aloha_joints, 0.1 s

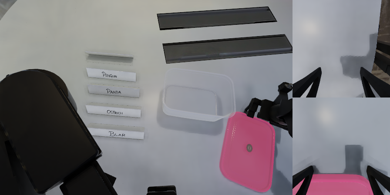R joints -75 68 92 -101 -101 -53 51, 425 -436 15, 22 -10 -97, -39 -92 1, 94. L joints 90 3 -103 141 94 57 -64, 158 -54 83, 1 -18 -98, -100 -6 0, 69. Camera 271 2 562, 39 -2 -92, -1 -100 2
[1.577, 0.051, -1.794, 2.455, 1.636, 0.992, -1.122, 0.69, -1.310, 1.191, 1.602, -1.755, -1.767, -0.933, 0.898, 0.94]

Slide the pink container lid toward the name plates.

[1.577, 0.051, -1.794, 2.455, 1.636, 0.992, -1.122, 0.70, -1.294, 1.228, 1.590, -1.819, -1.797, -0.981, 0.876, 0.95]
